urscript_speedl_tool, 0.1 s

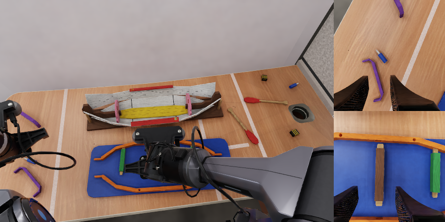R -17 595 228, -3 94 34, 100 0 7, 49. L -361 524 231, -24 94 25, 84 7 54, 28. Camera 646, 0 83 56, 100 0 0

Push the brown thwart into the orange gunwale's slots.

speedl(in_tool([0.067, 0.014, 0.112, -0.05, -0.03, 0.06]), a=5) # right
rq_move(178) # right
speedl(in_tool([0.000, 0.000, 0.000, 0.00, 0.00, 0.00]), a=5) # left
rq_move(183) # left
